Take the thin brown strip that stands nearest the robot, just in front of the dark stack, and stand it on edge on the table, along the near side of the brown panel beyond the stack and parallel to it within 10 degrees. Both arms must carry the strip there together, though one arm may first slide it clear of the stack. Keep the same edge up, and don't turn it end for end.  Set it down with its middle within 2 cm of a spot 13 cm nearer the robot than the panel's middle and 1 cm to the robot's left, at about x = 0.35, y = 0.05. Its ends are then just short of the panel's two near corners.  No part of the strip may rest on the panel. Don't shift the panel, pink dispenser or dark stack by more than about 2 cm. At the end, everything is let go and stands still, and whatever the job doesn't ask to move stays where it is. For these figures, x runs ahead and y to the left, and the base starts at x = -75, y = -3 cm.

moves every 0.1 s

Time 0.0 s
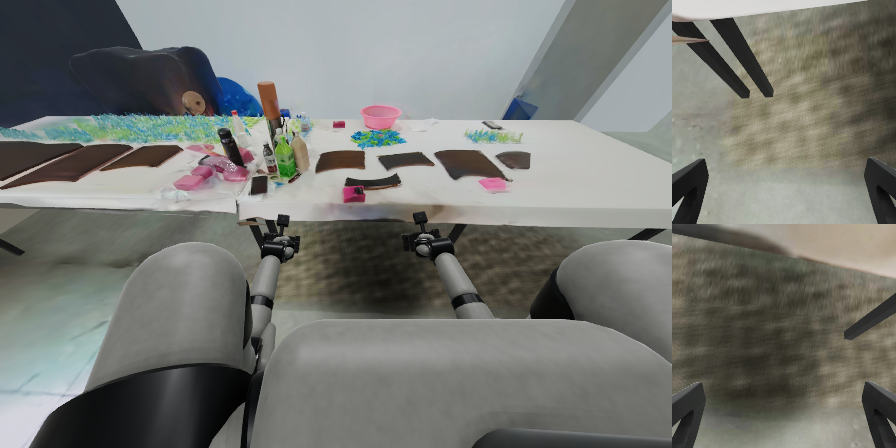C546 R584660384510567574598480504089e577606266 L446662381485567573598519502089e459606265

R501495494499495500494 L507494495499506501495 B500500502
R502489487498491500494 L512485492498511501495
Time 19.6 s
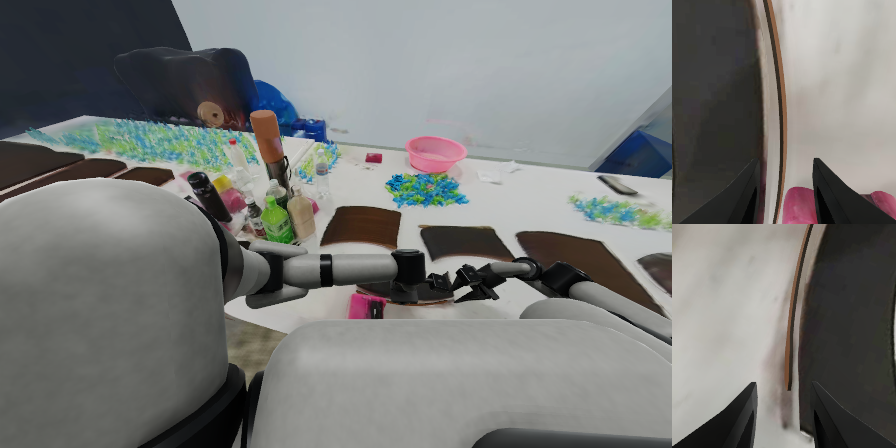C546 R589650315444582486477500597030e622573240 L551650313519598498488500401030e467580295

R499504499 L503507498
R501502500 L502504498
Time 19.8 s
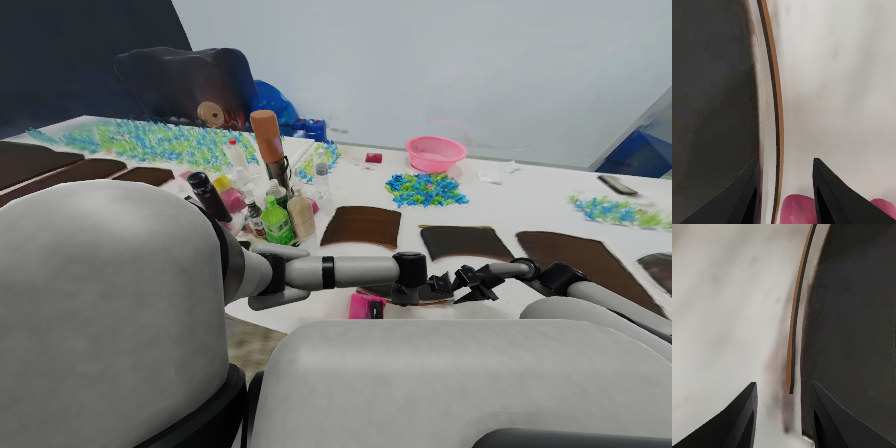C546 R589650315444582486476501597030e622572240 L552651313519598498488500401030e468581294

hold
hold
hold
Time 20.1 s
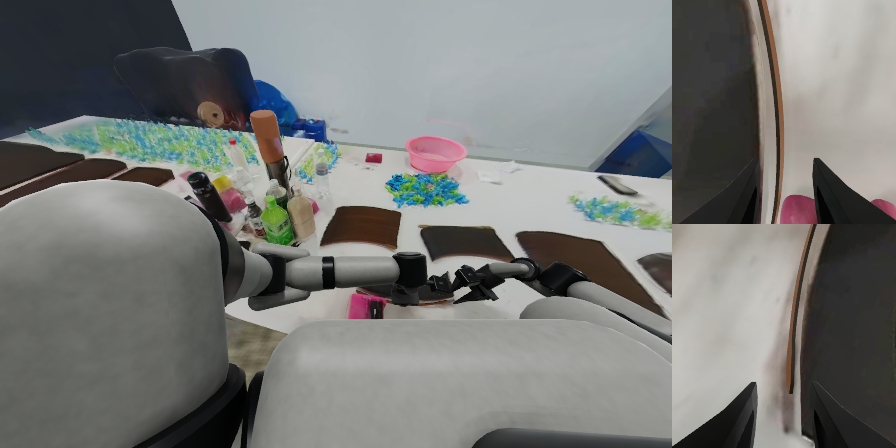C546 R589650315444582486476501597030e622572240 L552651313519598498488500401030e468581294

hold
hold
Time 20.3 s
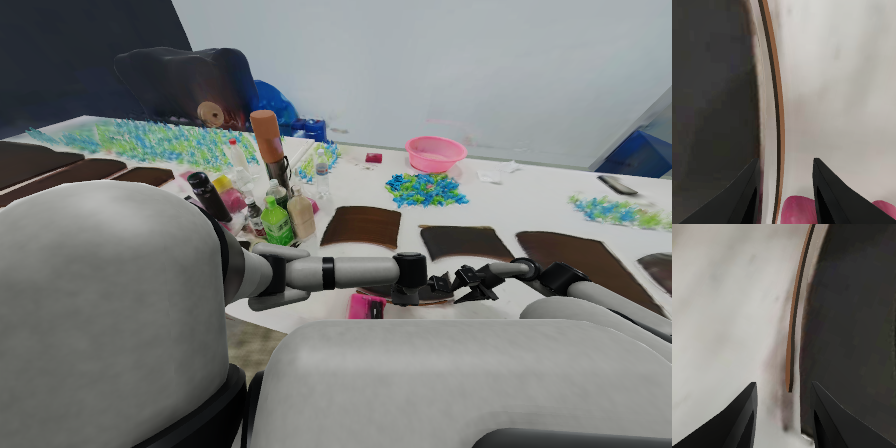C546 R589650315444582486476501597030e622572240 L552651313519598498489500401030e468581294

hold
hold
hold
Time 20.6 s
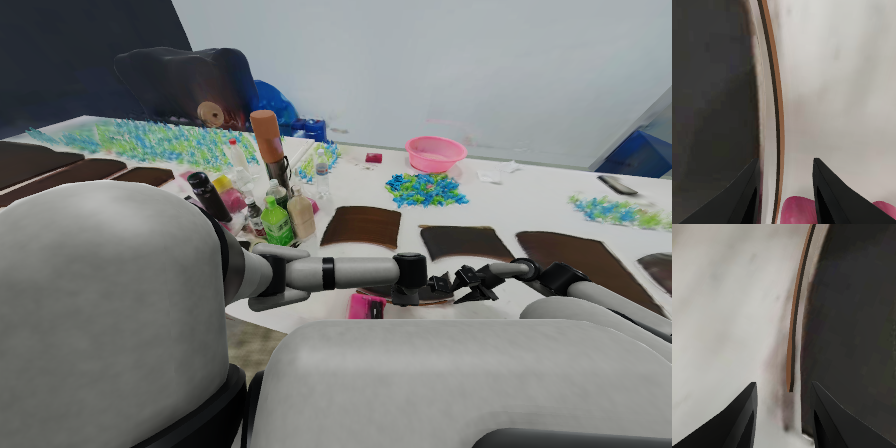C546 R589650315444582486476501597030e622572240 L552651313519598498489501401030e468581294

L500503500500500500489
L500506500500500500489
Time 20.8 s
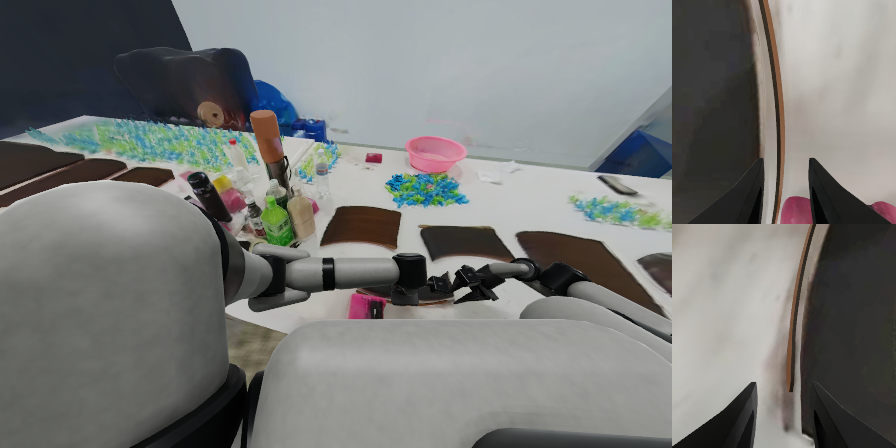C546 R589650315444582486476501597030e622572240 L551652313519598498489501401022e468581294

L500506500500500500494
L502506500
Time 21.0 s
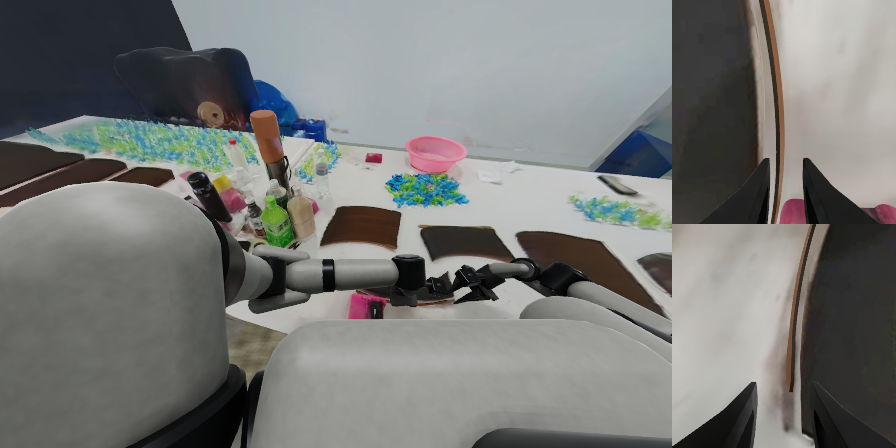C546 R589650315444582486476501597030e622572240 L551653313518598498489500401018e468582293

L502506500
L502506500
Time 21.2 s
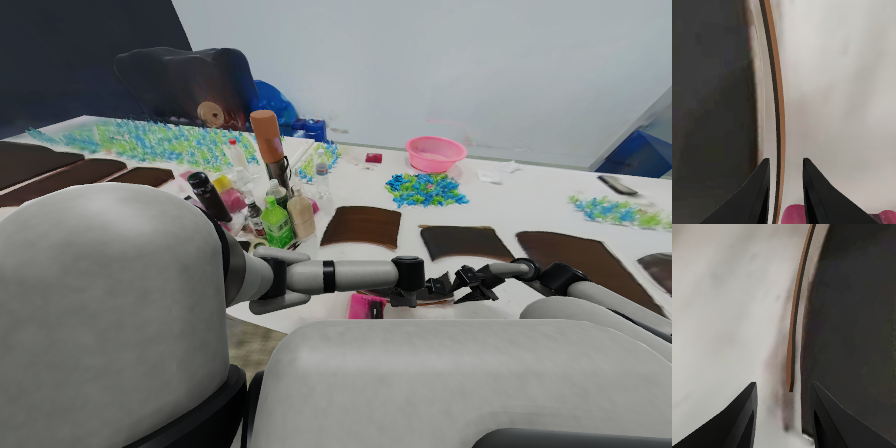C546 R589650315444582486476501597030e622572240 L551655313518598498489500401018e468582293

L502505500
L502504500
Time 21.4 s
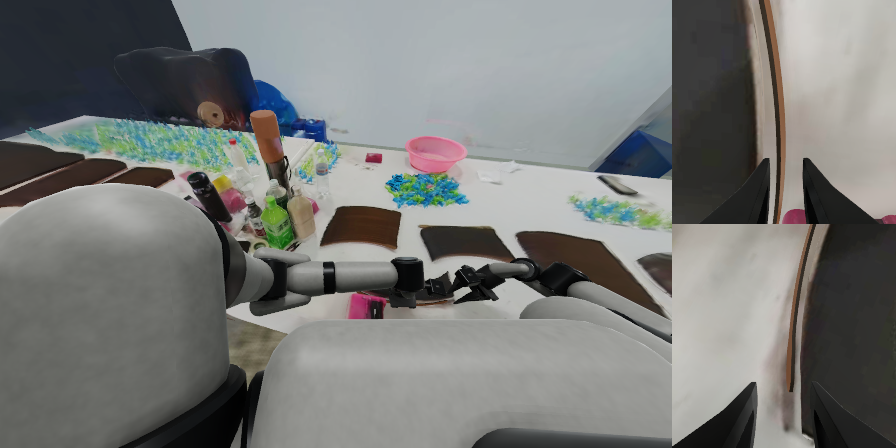C546 R589650315444582486476501597030e622572240 L551656313518598498489500401018e469583293

L502504499
L502504500
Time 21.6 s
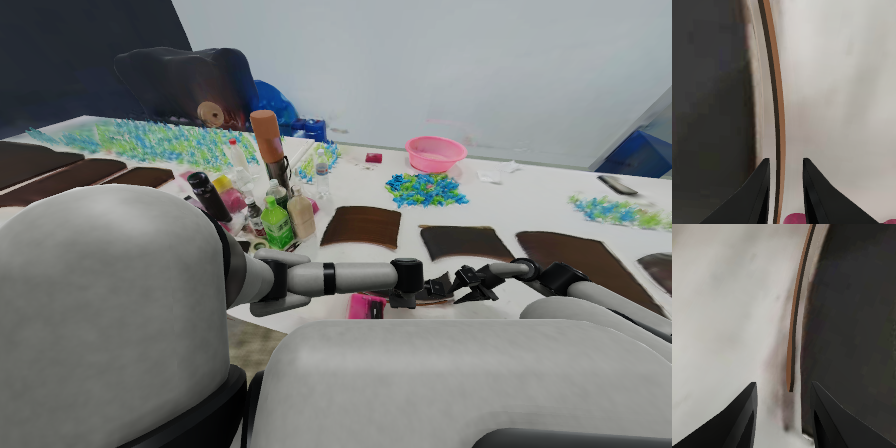C546 R589650315444582486476501597030e622572240 L551657313518598499489500401018e469583293

L502504500
L502504500
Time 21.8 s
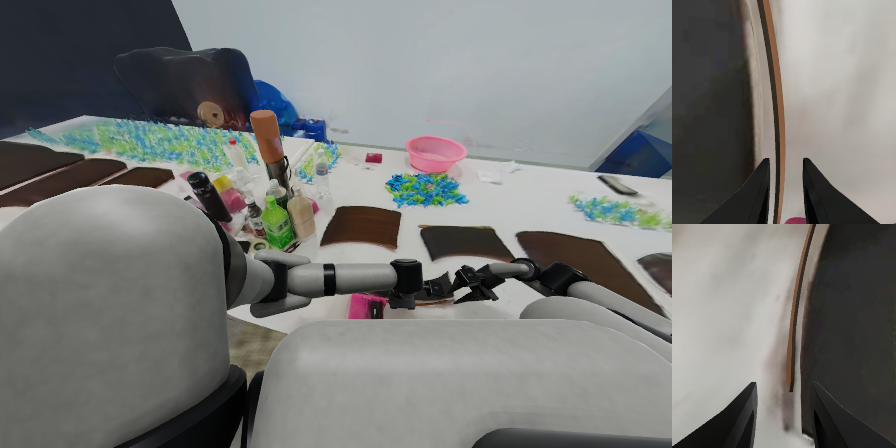C546 R589650315444582486476501597030e622572240 L551658313518598498489500401018e469583292

L502504500
L502504499
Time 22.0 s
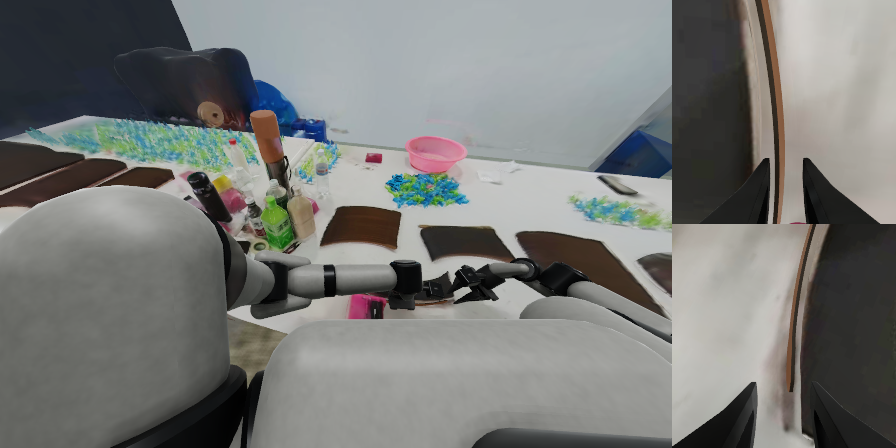C546 R589650315444582486476501597030e622572240 L551659313518598498489500401018e469584292

L502504500
L502503500e502497503
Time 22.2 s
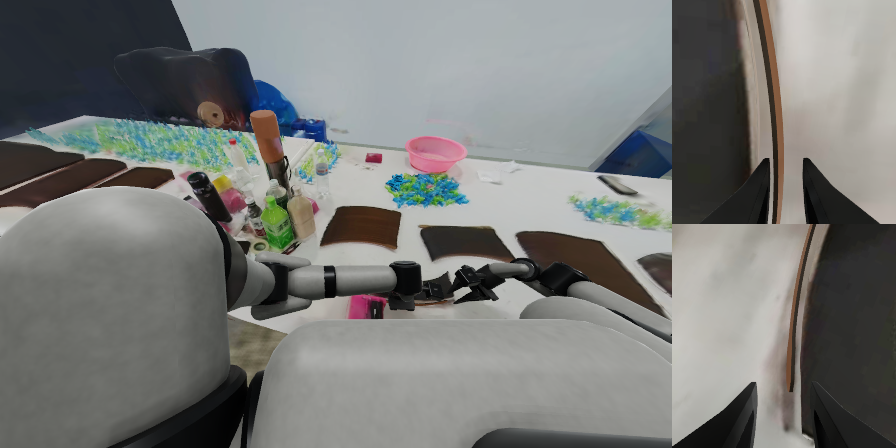C546 R589650315444582486476501597030e622572240 L551659313518598499489501401018e469584292

L502503500e502497503
L500500500
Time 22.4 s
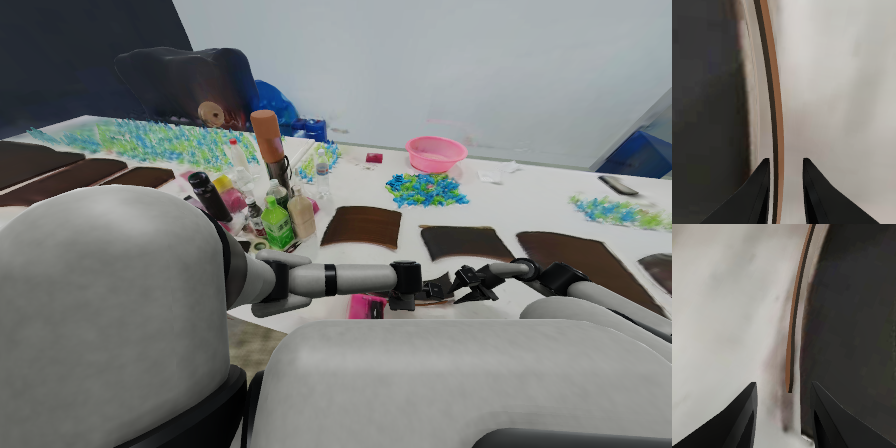C546 R589650315444582486476501597030e622572240 L551659313518598499489501401018e469583292

L500500500
hold
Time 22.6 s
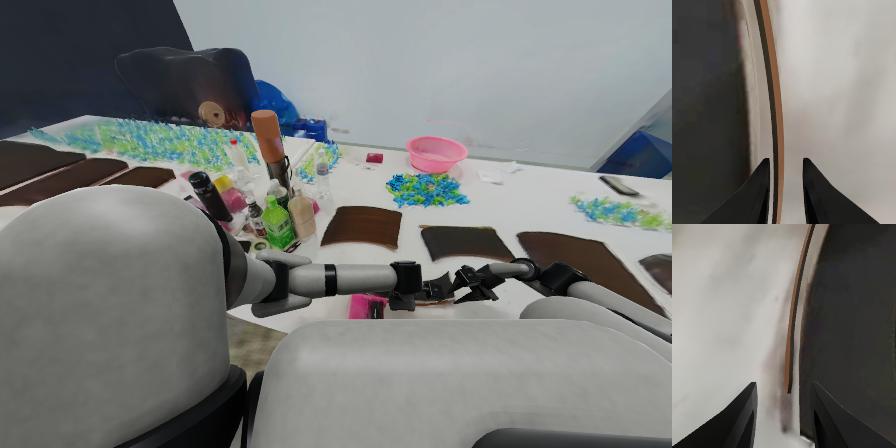C546 R589650315444582486476501597030e622572240 L552659313518598499489501401018e469583292

hold
R500500497 L501499501500502500500
R501500494501501501500 L500499500500503500500
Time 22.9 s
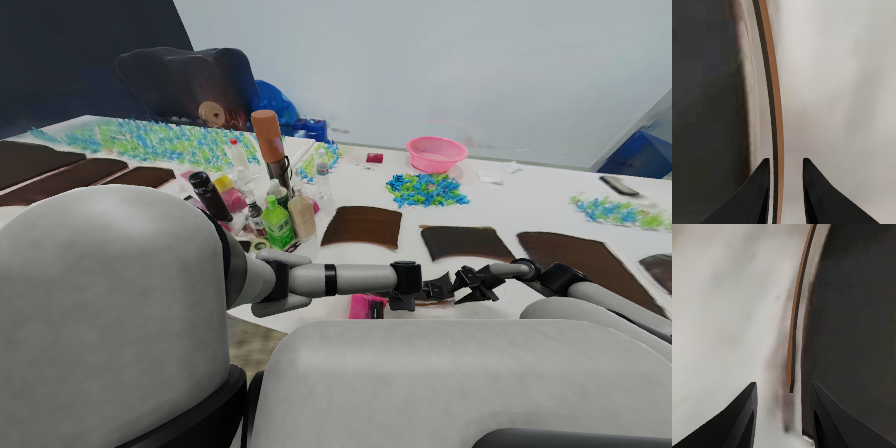C546 R590651314445582486477501597030e622572240 L552659313518598499488501401018e469583293

R501500492 L499499500499504500500
R498500491500502501500 L500498500499505500500
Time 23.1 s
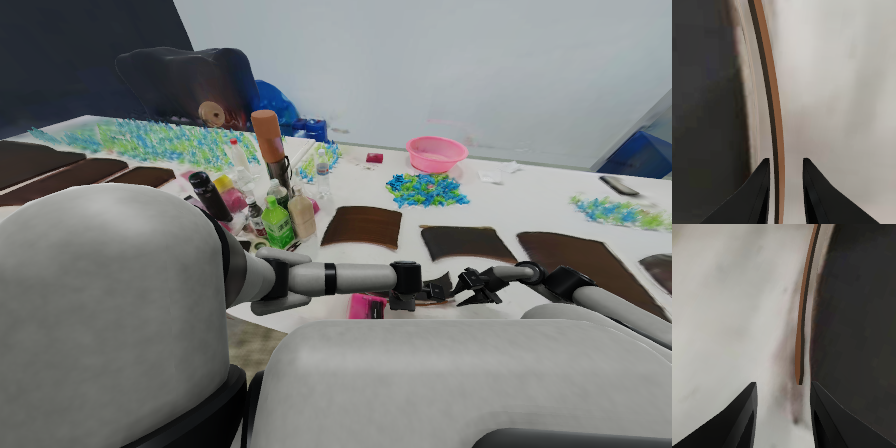C546 R591651313445582487478500597030e622573237 L552659313519598499485501401018e469582293

R497500492 L500498500499505500500
R497500495 L499498500499503500481
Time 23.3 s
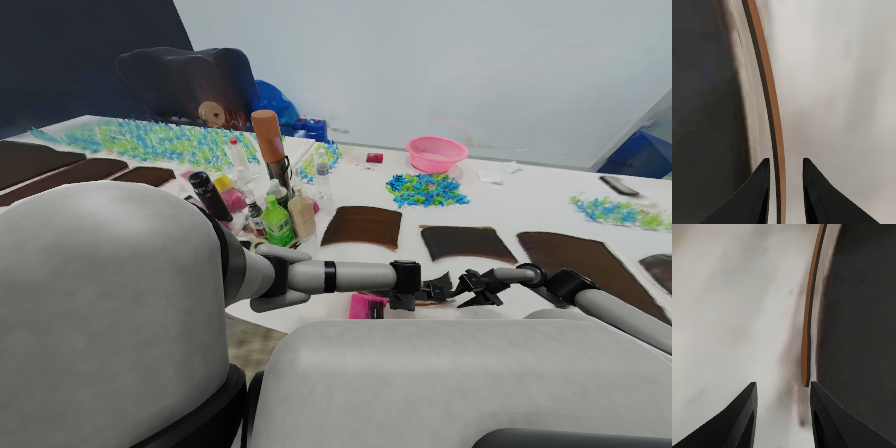C546 R591651312445582487478500598030e622573236 L552659313519598498483502402012e469581294

R498500497 L499499500499501500481
R498498499 L499499499499501500494
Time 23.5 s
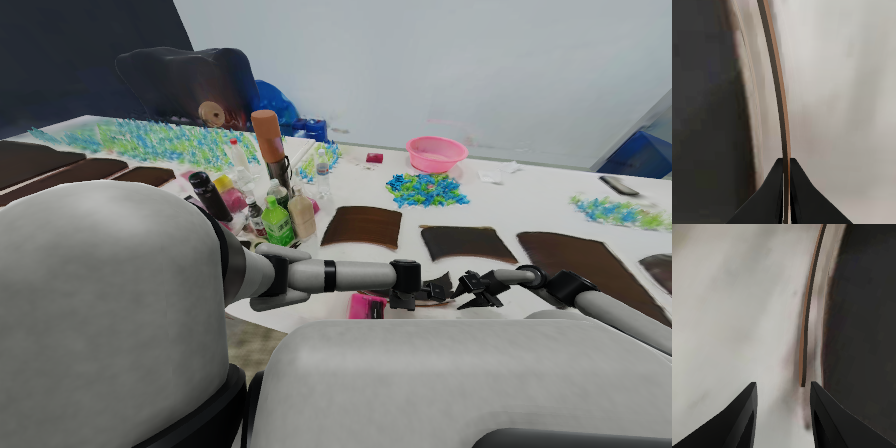C546 R591651311445582487478500598030e622573236 L552659313519598498482502402004e469581294

R498497500 L499500498
R498498500 L499500498
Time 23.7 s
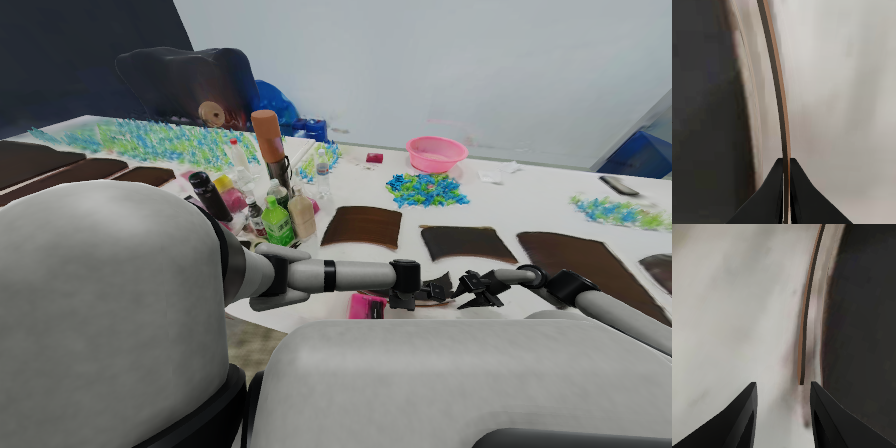C546 R591651311445582487478500598030e622574235 L552659313519598498482501402004e469581294

R497498500
hold
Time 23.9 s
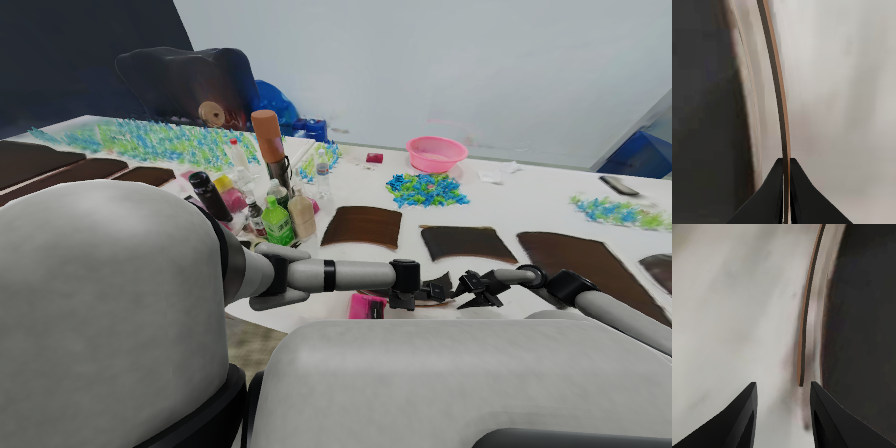C546 R590651311444582487478500598030e622574235 L552659313519598498482501402004e469581294

hold
hold
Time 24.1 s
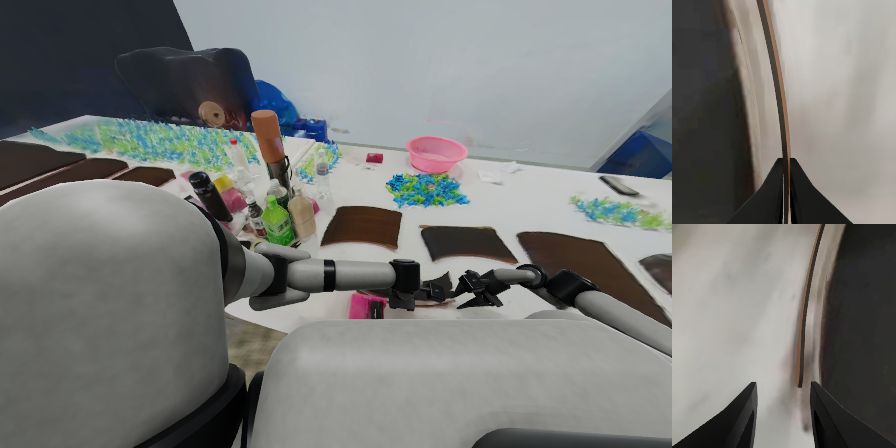C546 R590651311444582487478500598030e621574235 L552659313519598497482501402004e469581294

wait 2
R499503500
R497505499
R496506499
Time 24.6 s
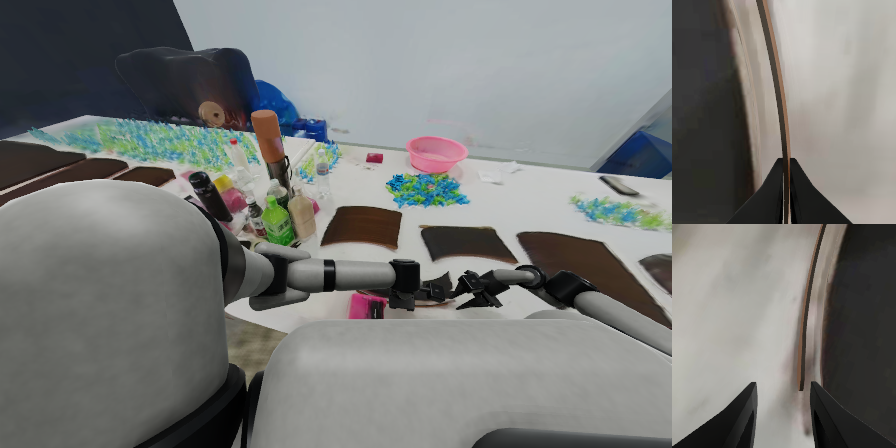C546 R590652311444582487478500598030e621574235 L552659313519598497482501402004e469581294

R496507500
R496507501e497506500
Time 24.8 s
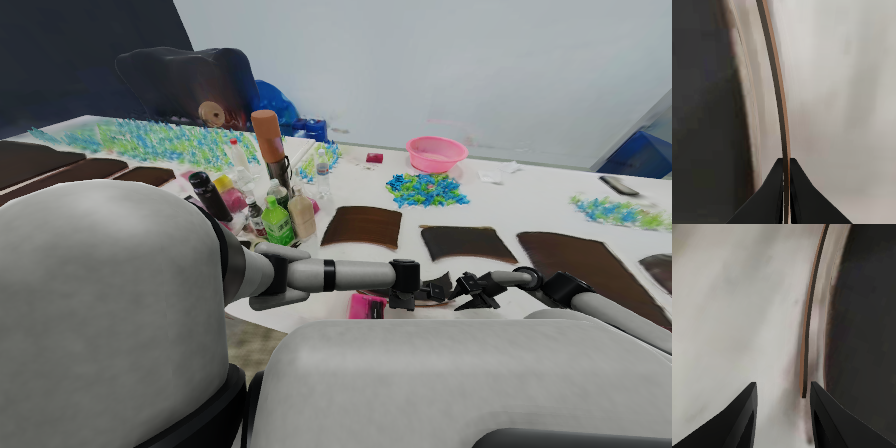C546 R589653311444582487478500598030e621574235 L552659313519598497482501402003e469581294

R497506501e496507499
R496506500
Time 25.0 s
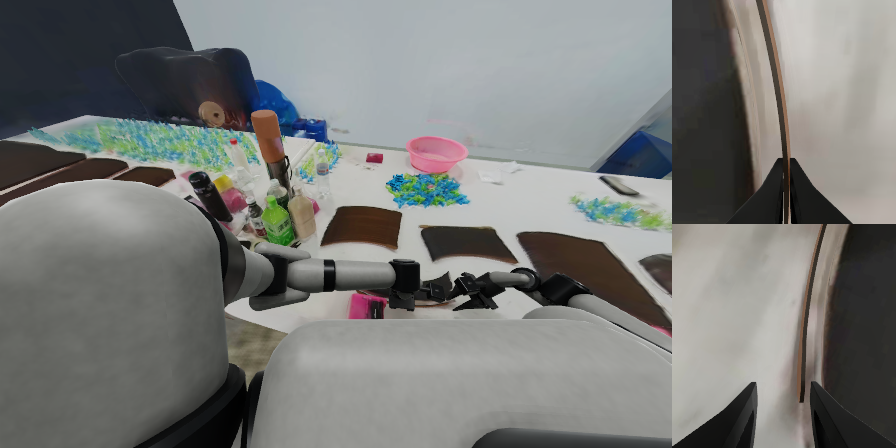C546 R588654311444582488479500598030e621576235 L552659313519598497482501402003e469581294

R496507499
R497506500
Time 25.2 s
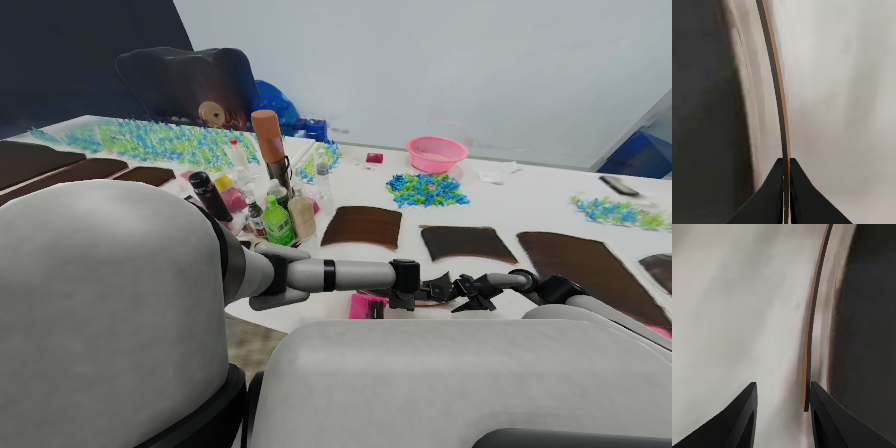C546 R587655310444582487478501598030e620576235 L552659313519598497482501402003e469581294

R497506501
R497507501
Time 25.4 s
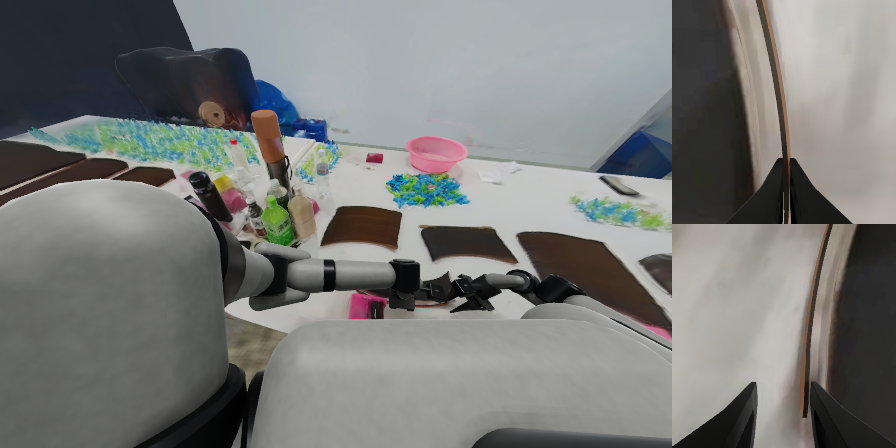C546 R586656310444582487478500598030e620576236 L552659313519598497482501402003e469581294

R497507500
R498507501
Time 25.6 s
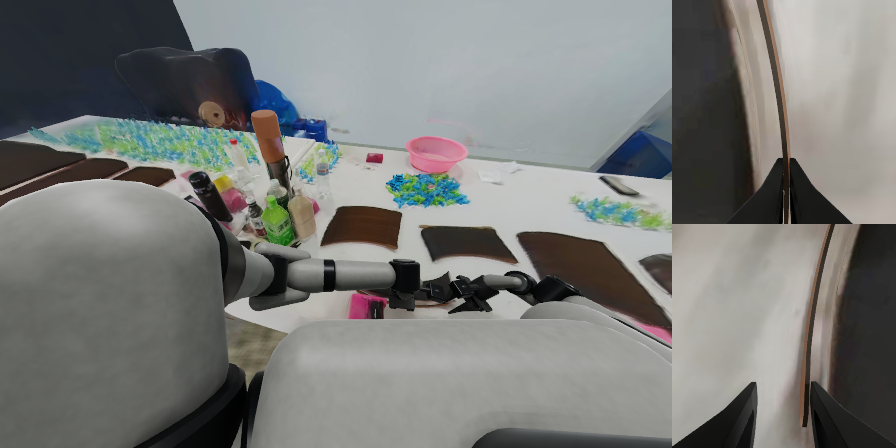C546 R585657310444582487478500597030e620576236 L552659313519598497482501402003e469581294

R498508501
R499507501
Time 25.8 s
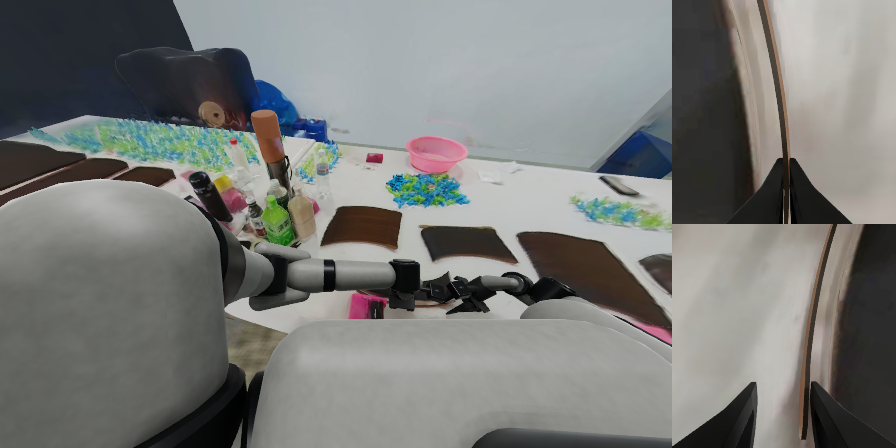C546 R584658310444581487477500597030e620577236 L552659313519598497482501402003e469581294

R501503504501503500478
R501501507500504500478
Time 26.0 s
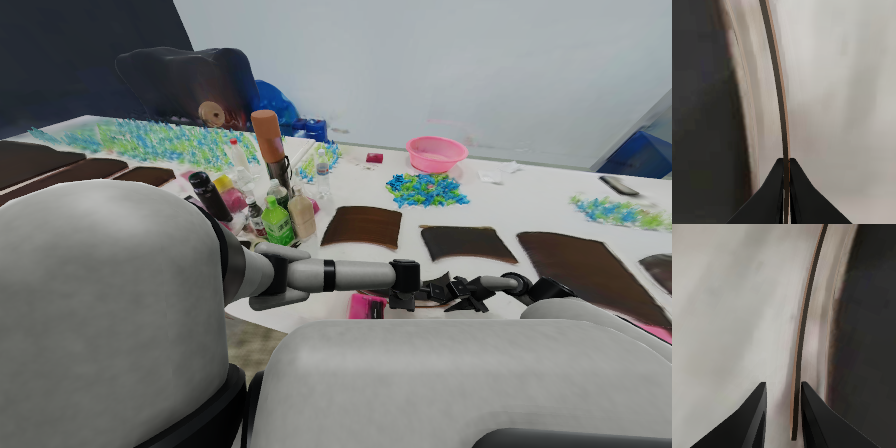C546 R584658311443581488480500598012e620577237 L552659312519598497481500402003e469581294

R500500507500504500489
R500499507500503499500 L500500503
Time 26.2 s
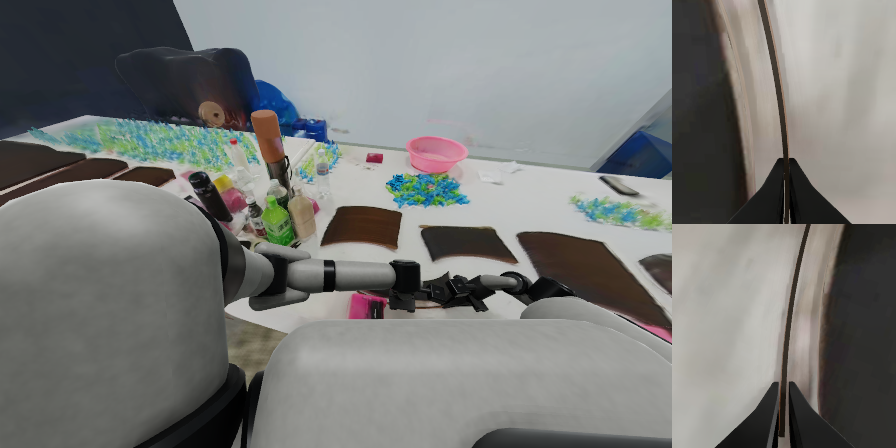C546 R585659312443582489482501598006e620577237 L552659312519598496481500402003e469581294

R500500505500502500494 L500499503
R499499503501501500494 L500499503
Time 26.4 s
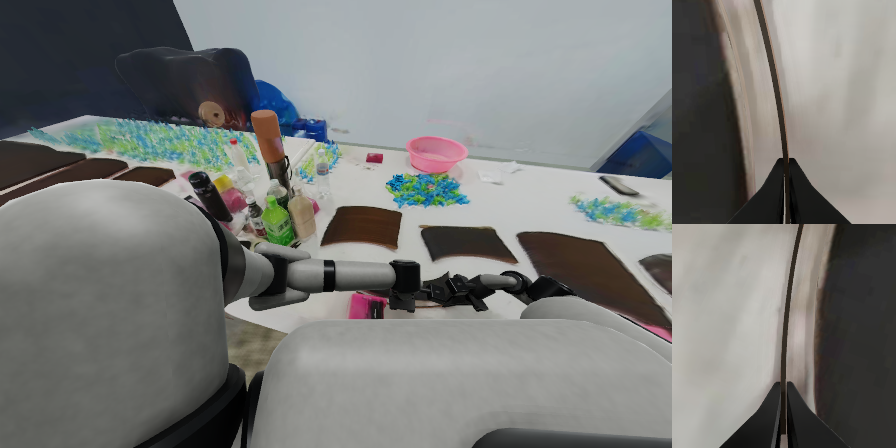C546 R585659313444582490483501599003e620578237 L552659312519598496481500402003e469581294

R499499502 L500500502
L500500502
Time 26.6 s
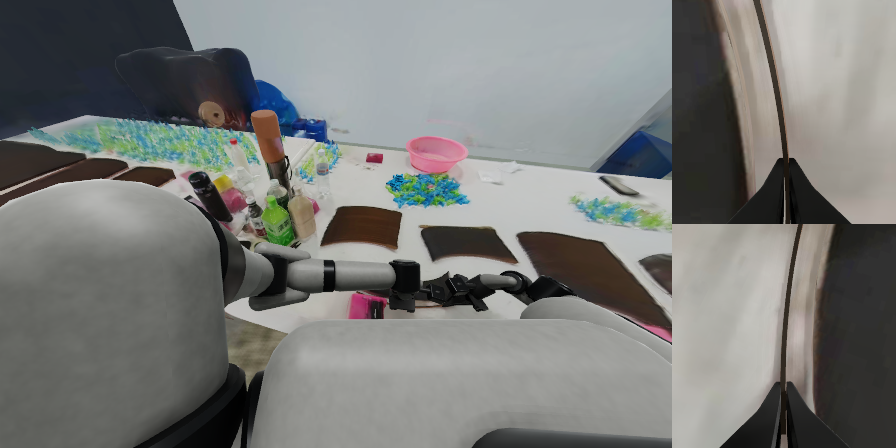C546 R585658313444582490484501599003e620578237 L552659312519598496481500402003e469581294

hold
hold
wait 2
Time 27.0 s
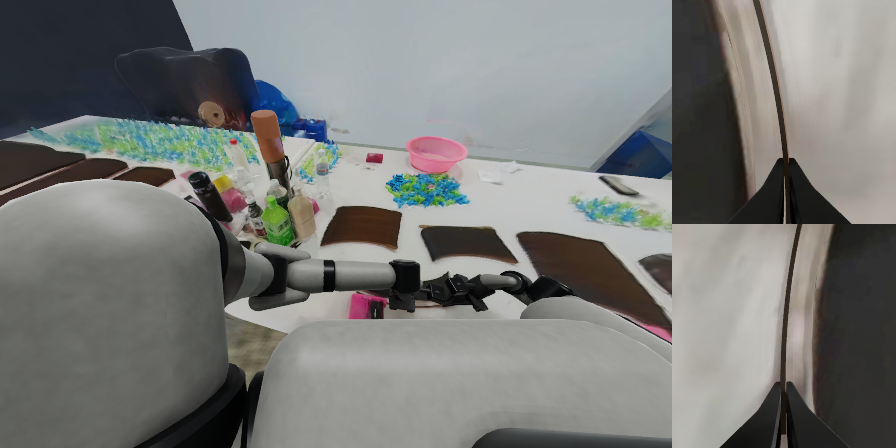C546 R585658313444582490484501599003e620578237 L552659312519598496481500402003e469581294

hold
R500494501 L500495501
